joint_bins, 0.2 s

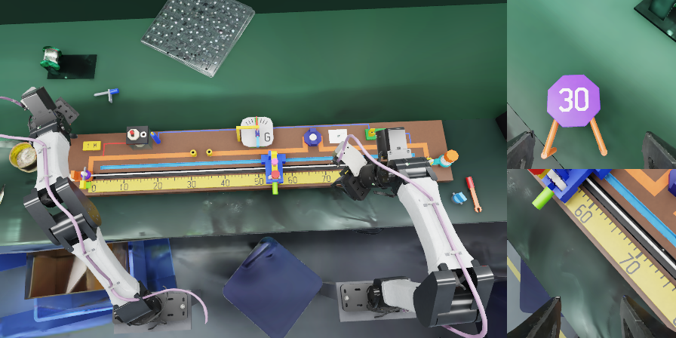R joints 3 87 66 -57 -30 -39, 300 -210 160, 16 50 -85, 73 -64 -25, 38. L joints 24 138 112 -21 -13 -15, 554 598 86, 51 47 -72, 69 -72 2, 66. Camera 81 24 1084, 27 -1 -96, -5 -100 0

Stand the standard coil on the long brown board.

128 128 128 128 128 128 109 128 131 131 129 128 127 189
